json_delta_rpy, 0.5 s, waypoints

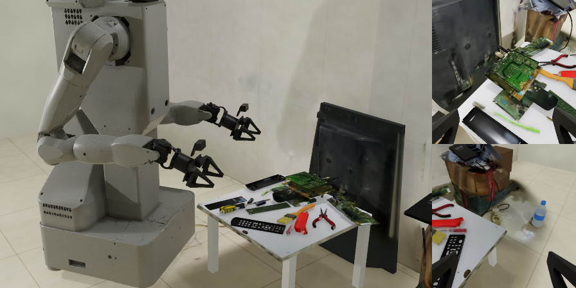R 449 -245 239, 94 0 -34, 0 -100 -1, 89. L 447 251 231, 93 0 -36, 0 -100 0, 89. Camera 959 -1659 910, -32 88 -34, 94 34 0

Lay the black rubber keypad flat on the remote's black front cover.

{"left": {"position": {"x": -10.4, "y": -30.3, "z": -5.0}, "rotation": {"roll": 7.0, "pitch": 4.1, "yaw": -10.6}}}
